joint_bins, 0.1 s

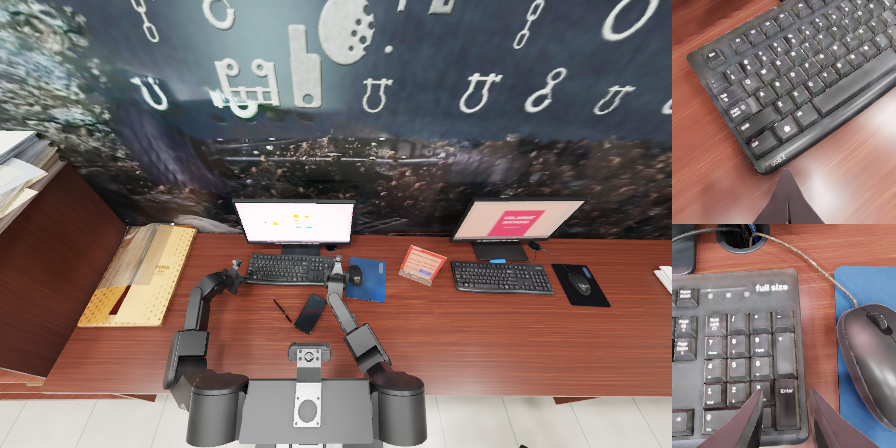R joints -25 -1 31 -82 -3 -37 67, 532 -78 55, 64 -6 -76, -11 -99 -1, 29. L joints 23 -36 -5 73 41 -43 -57, 505 333 75, 52 -41 -75, -62 -79 0, 0. Camera -57 -45 1173, 62 -2 -78, -1 -100 2

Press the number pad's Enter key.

127 128 128 128 128 128 128 76 128 128 128 128 128 128 128 0
